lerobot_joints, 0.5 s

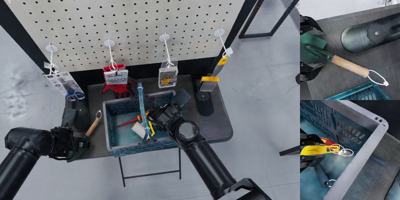R joints -22 -4 24 -63 -92 17 -55, 525 -84 61, 38 13 -92, -69 -61 -38, 20. L joints -37 34 -51 -66 66 63 17, 461 251 22, 19 -7 -98, -25 -97 2, 69. Camera 213 -21 920, 42 -6 -91, -13 -99 0
{"right_j1.pos": -22.2, "right_j2.pos": -4.0, "right_j3.pos": 24.3, "right_j4.pos": -63.3, "right_j5.pos": -91.5, "right_j6.pos": 16.8, "right_j7.pos": -55.5, "right_grip.pos": 19, "left_j1.pos": -36.6, "left_j2.pos": 33.5, "left_j3.pos": -51.0, "left_j4.pos": -66.0, "left_j5.pos": 66.3, "left_j6.pos": 62.8, "left_j7.pos": 16.6, "left_grip.pos": 65}

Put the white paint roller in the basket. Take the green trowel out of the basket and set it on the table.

{"right_j1.pos": -25.2, "right_j2.pos": -5.4, "right_j3.pos": 30.3, "right_j4.pos": -59.4, "right_j5.pos": -96.0, "right_j6.pos": 12.8, "right_j7.pos": -55.3, "right_grip.pos": 37, "left_j1.pos": -36.9, "left_j2.pos": 32.2, "left_j3.pos": -52.6, "left_j4.pos": -63.2, "left_j5.pos": 64.4, "left_j6.pos": 60.9, "left_j7.pos": 14.5, "left_grip.pos": 79}
